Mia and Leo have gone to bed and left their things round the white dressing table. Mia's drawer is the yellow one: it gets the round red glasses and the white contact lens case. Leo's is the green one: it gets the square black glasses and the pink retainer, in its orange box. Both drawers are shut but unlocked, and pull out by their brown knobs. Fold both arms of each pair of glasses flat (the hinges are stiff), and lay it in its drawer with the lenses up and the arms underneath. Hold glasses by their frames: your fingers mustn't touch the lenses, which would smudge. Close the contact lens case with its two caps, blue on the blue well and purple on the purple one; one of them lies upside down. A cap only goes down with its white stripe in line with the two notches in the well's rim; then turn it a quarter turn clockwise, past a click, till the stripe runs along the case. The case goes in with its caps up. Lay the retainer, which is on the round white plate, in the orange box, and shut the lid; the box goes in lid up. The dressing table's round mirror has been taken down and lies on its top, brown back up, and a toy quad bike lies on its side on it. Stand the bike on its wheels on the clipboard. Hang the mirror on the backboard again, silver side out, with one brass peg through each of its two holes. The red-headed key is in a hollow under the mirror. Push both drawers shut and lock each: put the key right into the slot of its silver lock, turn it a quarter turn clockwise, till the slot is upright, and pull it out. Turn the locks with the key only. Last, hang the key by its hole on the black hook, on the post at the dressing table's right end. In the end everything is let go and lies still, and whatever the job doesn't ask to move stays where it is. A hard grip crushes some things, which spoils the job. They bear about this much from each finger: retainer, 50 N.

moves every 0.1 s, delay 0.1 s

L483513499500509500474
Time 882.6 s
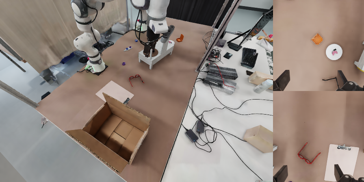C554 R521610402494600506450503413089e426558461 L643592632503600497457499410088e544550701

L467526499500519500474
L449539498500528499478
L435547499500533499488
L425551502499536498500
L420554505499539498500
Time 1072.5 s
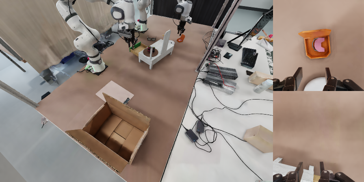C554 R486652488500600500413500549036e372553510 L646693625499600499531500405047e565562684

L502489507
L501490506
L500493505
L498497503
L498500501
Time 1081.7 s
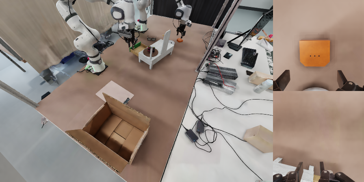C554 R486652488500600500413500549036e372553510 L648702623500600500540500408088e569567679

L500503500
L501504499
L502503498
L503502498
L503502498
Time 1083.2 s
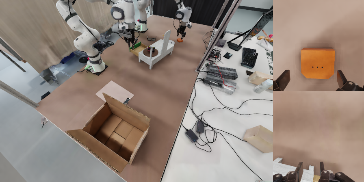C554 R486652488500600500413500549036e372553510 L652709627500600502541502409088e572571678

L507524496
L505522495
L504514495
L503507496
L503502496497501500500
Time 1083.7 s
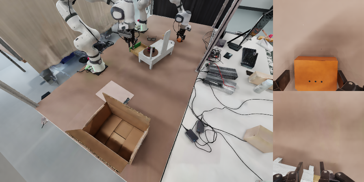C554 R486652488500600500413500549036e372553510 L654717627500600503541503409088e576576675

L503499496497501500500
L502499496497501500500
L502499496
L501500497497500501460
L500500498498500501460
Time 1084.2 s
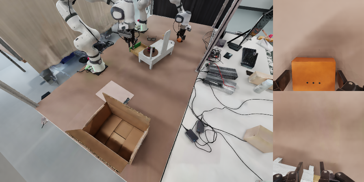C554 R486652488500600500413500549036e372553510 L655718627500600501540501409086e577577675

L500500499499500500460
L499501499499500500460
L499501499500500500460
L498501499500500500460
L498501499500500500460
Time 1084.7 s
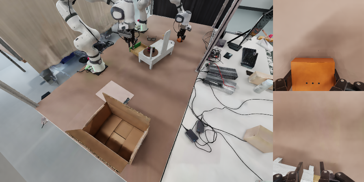C554 R486652488500600500413500549036e372553510 L655718626500600500540500409071e577577675

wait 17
L499487501
L499473501
L495460499500501500490
L492447497500502500490
L477434490501508501490
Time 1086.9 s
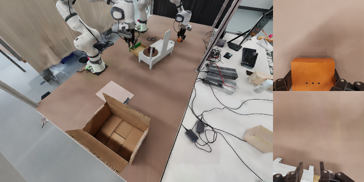C554 R486652488500600500413500549036e372553510 L655715625501600499540499408071e575575676

L463426484501512501490
L449422477501517501490
L440421475502520500490
L433429473502522500490
L428437472502522500490
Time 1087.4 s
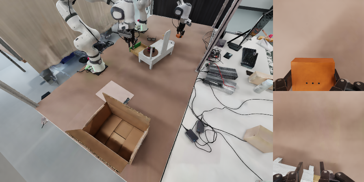C554 R486652488500600500413500549036e372553510 L641694615500600498525499403071e564564680

L425450471502521500490
L424459471502520499490
L425467470502519499490
L425471469502518499490
L426475467502517499490
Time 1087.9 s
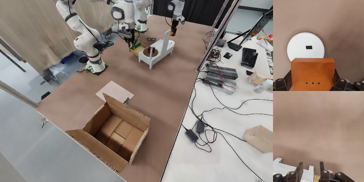C554 R486652488500600500413500549036e372553510 L611681599499600498500498400071e550556684

L428478466502516498490
L429480465502515498490
L429482465502514498490
L430484464502513498490
L431485462502513498490
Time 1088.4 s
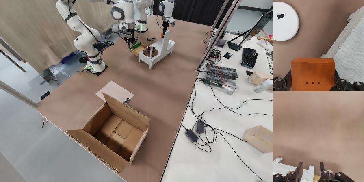C554 R486652488500600500413500549036e372553510 L580678583498600499478498402071e542554682

L433486459502513498490
L434488455502514498490
L435491452502514498490
L435494449502514498490
L435496448502514498490
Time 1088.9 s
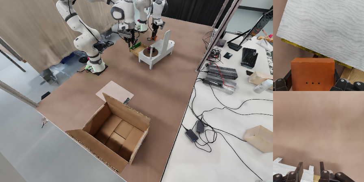C554 R486652488500600500413500549036e372553510 L549677569498600499459498409071e537556676

L435498446502515498490
L436501446501516498490
L436504445501516498490
L441508447502516498490
L445511449502516498490
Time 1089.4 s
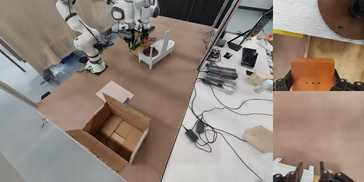C554 R486652488500600500413500549036e372553510 L519680554498600499440498420071e534564664

L459509456502513498490
L471507462501511498490
L489501473501507498490
L501495481501504498490
L509490487501502497490
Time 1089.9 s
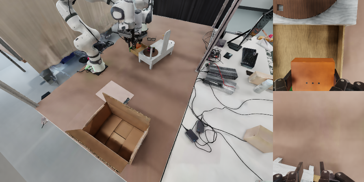C554 R486652488500600500413500549036e372553510 L501686543498600499429498429071e530574652

L511488491501502497490
L510488493501502497490
L510489494501502497490
L508491495
L505495496
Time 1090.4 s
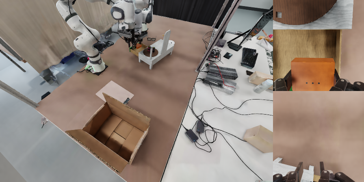C554 R486652488500600500413500549036e372553510 L503684541499600500428499430071e530575651

L503499498
hold
L500502500
hold
hold
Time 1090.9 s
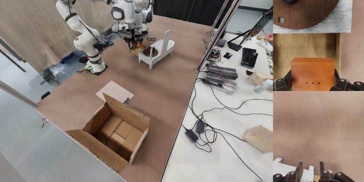C554 R486652488500600500413500549036e372553510 L504684540500600500428500431071e530576650

hold
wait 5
L500513501
L501526501
L500538501
L499545500
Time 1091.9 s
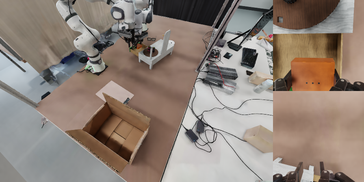C554 R486652488500600500413500549036e372553510 L504686540501600501428501431071e529577649

L498541499
L498534498
L498525498
L498519497
L498512497
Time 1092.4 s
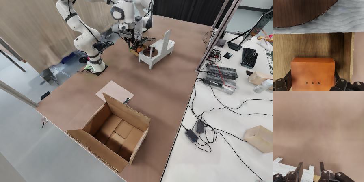C554 R486652488500600500413500549036e372553510 L504699541500600502427502431071e529581646

L498507498
L498504498
L498503498
L498503498
L498503498
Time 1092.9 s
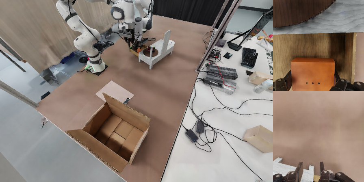C554 R486652488500600500413500549036e372553510 L504701540500600502427501432071e529582645

L499504499
L499504501
L500503501
hold
hold
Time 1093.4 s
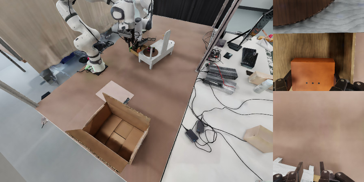C554 R486652488500600500413500549036e372553510 L504702540500600500428500431071e529582645

hold
L500500500500500500514
L500500500500500500510
L500500500500500500510
hold
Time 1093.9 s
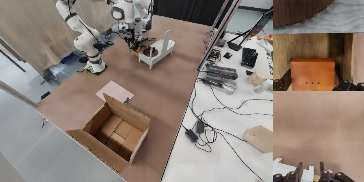C554 R486652488500600500413500549036e372553510 L504702540500600500428500431079e529582645

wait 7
L500487501
L500475501
L500464501
L500457503
L501459508502501501460
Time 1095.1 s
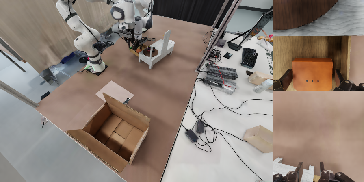C554 R486652488500600500413500549036e372553510 L504697539501600498428500431081e529581646

L502464513502503501460
L506472523503506502460
L511478532503509502468
L521478551503515503478
L529475566502519503487
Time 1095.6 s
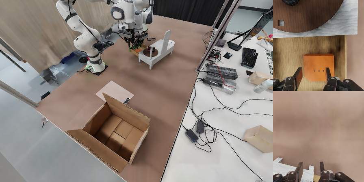C554 R486652488500600500413500549036e372553510 L507687542503600498425501434043e530574652

L537475578501520502500
L541477587500520502500
L542481592500520501500
L542485594499519501500
L541488593499518500500
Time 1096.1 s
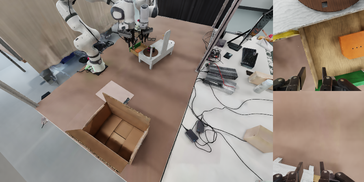C554 R486652488500600500413500549036e372553510 L520682562501600500413500451034e534560668

L540490592498517500500
L540491590498517500500
L540491588498517500500
L541492586497517499500
L542493584497517499500
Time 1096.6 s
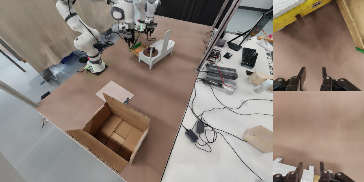C554 R486652488500600500413500549036e372553510 L539681596499600500404499472034e528549694

L541495583497517499500
L541497582497517499500
L540501580496518499500
L539504578496518500500
L534511571496518500500
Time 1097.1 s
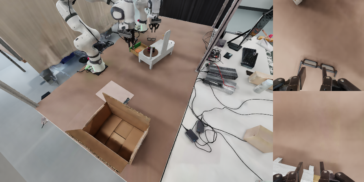C554 R486652488500600500413500549036e372553510 L557683626500600500400500491034e519547714

L531516563497518500500
L524515549497516499500
L519513538498514499500
L512506521499510499500
L507501510499507499500
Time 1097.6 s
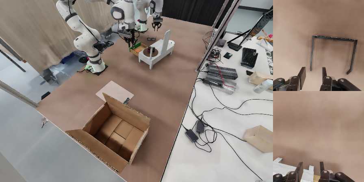C554 R486652488500600500413500549036e372553510 L568690647499600497400499508034e516548723

L505497502499505499500
L504495500499504499500
L504495500499503499500
L504495500499503499500
L503496500
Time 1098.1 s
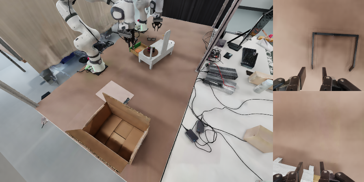C554 R486652488500600500413500549036e372553510 L569690648499600497401499512034e516548724

L502497501
L501499501
hold
hold
hold
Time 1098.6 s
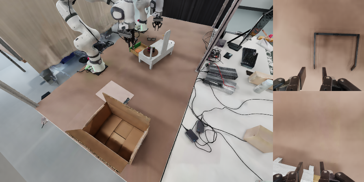C554 R486652488500600500413500549036e372553510 L570689649500600496401500513034e516548724

hold
L500515492501501500500
L500529483501502500500
L501543476501503500500
L500553472502504501500
L500552474502503502500
L500548477502502503500
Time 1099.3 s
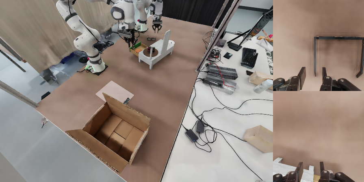C554 R486652488500600500413500549036e372553510 L570698645502600495401502517034e523547714

L501542482
L501537486
L501526488
L501518490
L501510491
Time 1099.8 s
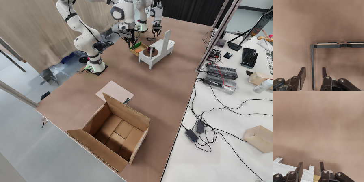C554 R486652488500600500413500549036e372553510 L570709642499600497402500519034e536549698

L501506492
L501505493
L501505494
L500505495500498500466
L500505496500498500466
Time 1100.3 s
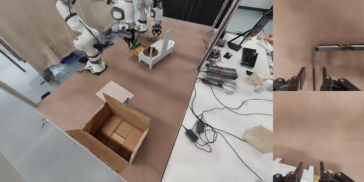C554 R486652488500600500413500549036e372553510 L570710641499600497402500519034e538549695

L499503497500499500470
L499502499500500500481
L500500500500500500490
hold
hold
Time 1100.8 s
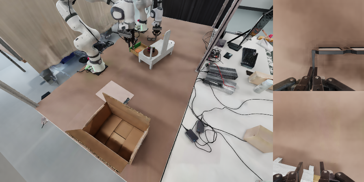C554 R486652488500600500413500549036e371553509 L570712640499600497402500518004e539550694

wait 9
R509493519501491493532 L500485500
R518485537502482487532 L499471500
R526477558503472480529 L498459493499502501497
R529472570503467476520 L496450486497503502497
R530469575503464475511 L492449472493506503497
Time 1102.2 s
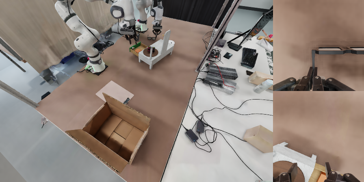C554 R493648498513599502406512533062e368554508 L571707639499600497402500517004e535549698

R530469575504464474500 L487452461491509505497
R531470574504463475500 L482455450489512507497
R532472573504463475500 L480456443488514509497
R533473572505463476500 L481456438487515510497
R535475573505463477500 L481456436487515510497
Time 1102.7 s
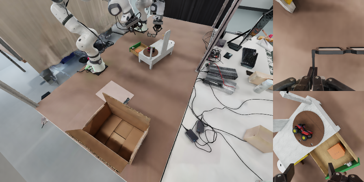C554 R506634526543589516412545488068e362554502 L567690623494599485404498528004e527547707

R534479568505465479500 L482456435486516510497
R534481565504468482500 L481457434486516510497
R532484556504473486500 L481458433486516510497
R529487548503478488500 L482460432486516510497
R523493533503486493500 L482461431487516511497
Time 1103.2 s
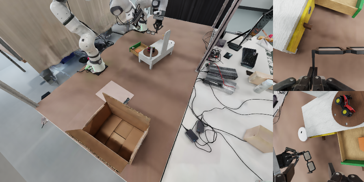C554 R515625548555574539439567458068e371549492 L562673601481594470411496545004e528547707

R517497521502492497500 L483462430487516511497
R511500512502496499500 L484462429487515511497
R508500509502497500500 L484462428486515510497
R506500508 L484462427486516510497
R506500507 L483462427486516510497
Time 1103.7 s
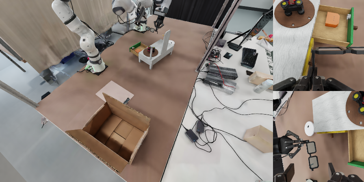C554 R519624553555571544446570453068e378548490 L556658578466585460420496560004e531548699

R505500506 L484465431486515510497
R504501504 L485467434487514509497
R503501503 L486473442489513508497
L487476448490511507497
L489484462493508506497
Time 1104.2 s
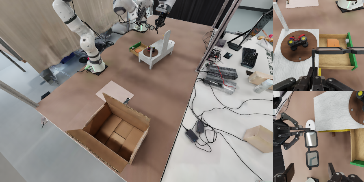C554 R521624555554571546447571454068e381547489 L552645559453576455430498571004e536551689

R498499499 L492491475495506504497
R498499499 L493496485496504503497
R498499499 L493497490497503503497
R498499499 L493497492497503503497
R498499499 L493496493498503503497
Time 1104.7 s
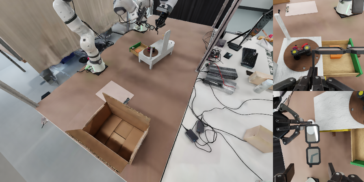C554 R521624555554571546446571454068e381547490 L551642551449573454434500575004e538553684

R498499499 L495498494498502502497
R498499499 L497499495
R498499499 L498500497
R498499499
R498500499
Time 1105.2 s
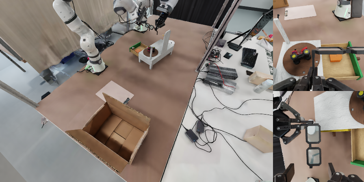C554 R521624555554571546447571454068e381547490 L549642549446571454435500576004e539553683

R498501499
R498501499
R498502499
R498502499
R498502499
R498502499
R498501499
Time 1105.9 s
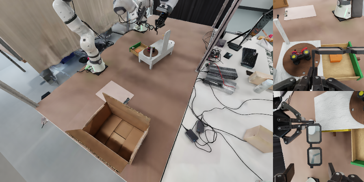C554 R521624555554570546447571454068e381547489 L549642549446571454435500576004e539554682

hold
hold
hold
hold
hold
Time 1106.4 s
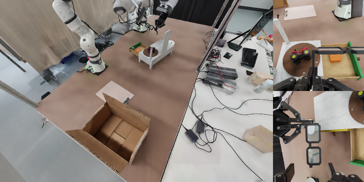C554 R520624555554571546447571454068e381547489 L549642549446571454435500576004e539554682

hold
R508512507
R515525514499501500500
R520531518
R525534521
R527529522
R528523522
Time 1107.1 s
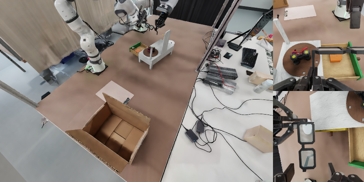C554 R522632557553572545445569454068e387547491 L549642549446571454435500576004e539554682

R524513518
R519506514
R515501511
R512499509
R511499508
